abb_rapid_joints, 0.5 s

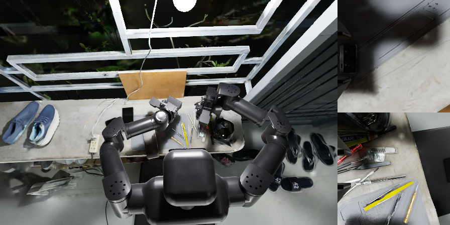R joints -65 -47 83 -95 3 -24 86, 380 -164 126, -25 9 -96, 34 94 0, 40. L joints -55 23 -88 -94 154 -36 80, 422 26 24, 0 0 -100, 80 -60 0, 57. Camera 68 53 1216, 32 -2 -95, -7 -100 0
T_ROB_R: MoveAbsJ [-64.6,-47.3,82.6,-94.5,3.4,-24.4,86.2], vmax, fine, tool0;
T_ROB_R: g_MoveTo 39.6;
T_ROB_L: MoveAbsJ [-55.0,23.0,-87.6,-94.0,153.7,-36.1,79.9], vmax, fine, tool0;
T_ROB_L: g_MoveTo 57.2;

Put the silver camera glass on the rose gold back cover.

T_ROB_R: g_MoveTo 40.5;
T_ROB_L: MoveAbsJ [-57.5,22.6,-91.5,-93.0,158.0,-36.9,76.0], vmax, fine, tool0;
T_ROB_L: g_MoveTo 56.6;
